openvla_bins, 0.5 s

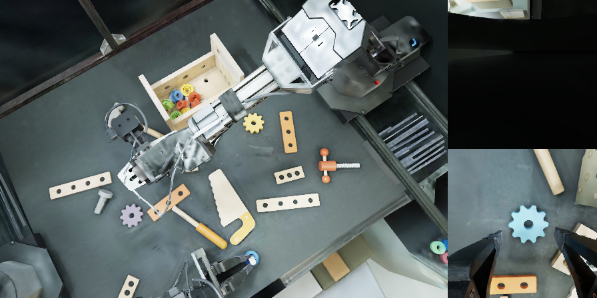R -158 26 689, -20 -2 98, 78 -60 15, 60. L 56 253 645, 89 -39 25, -44 -87 21, 9. Camera 713, -1 -23 -97

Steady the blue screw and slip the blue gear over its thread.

128 128 129 128 128 128 254 128 128 128 128 128 128 8
